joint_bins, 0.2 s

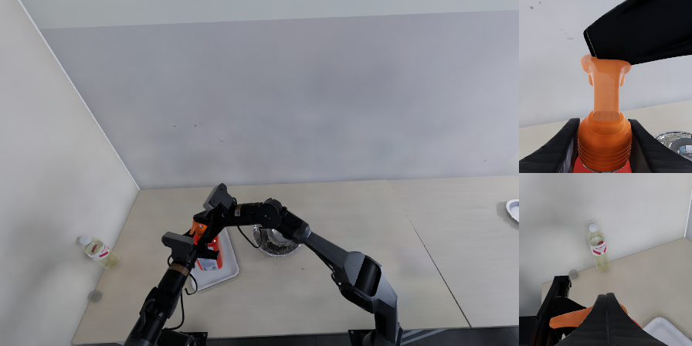R joints 64 112 -120 37 40 -28, 263 225 398, 17 92 -35, 95 -25 -20, 0. L joints -12 39 -27 11 0 -7, 264 232 332, 96 -24 -12, -25 -97 -2, 35. Camera -98 39 948, 70 1 -72, -1 -100 -3

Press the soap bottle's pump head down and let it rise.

128 128 132 128 126 126 0 128 128 129 130 127 126 0
